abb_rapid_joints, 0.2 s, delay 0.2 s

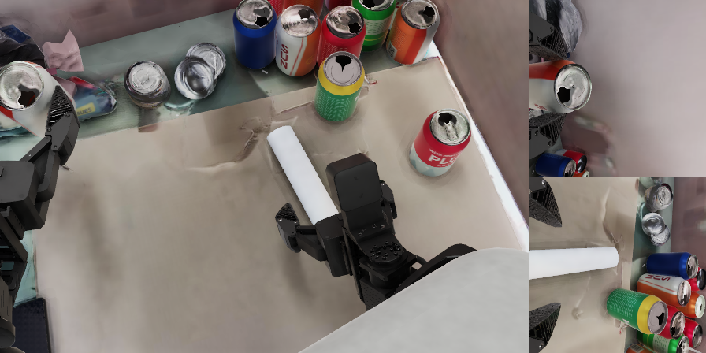R joints 18 0 17 -130 -6 60 -19, 397 -115 65, 70 2 -71, 6 -100 3, 92. L joints 8 9 3 -132 8 45 -12, 535 198 264, 94 -25 -25, -26 -97 0, 62. Camera 147 35 885, 33 -9 -94, -27 -96 0
T_ROB_R: MoveAbsJ [18.4,-0.3,17.3,-129.6,-6.0,60.3,-18.7], vmax, fine, tool0;
T_ROB_R: g_MoveTo 92.2;
T_ROB_L: MoveAbsJ [7.8,8.8,3.1,-132.3,7.9,44.6,-11.7], vmax, fine, tool0;
T_ROB_L: g_MoveTo 61.6;

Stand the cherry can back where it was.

T_ROB_R: MoveAbsJ [25.2,-1.5,9.4,-135.6,-13.3,52.1,-25.7], vmax, fine, tool0;
T_ROB_R: g_MoveTo 92.4;
T_ROB_L: g_MoveTo 21.0;
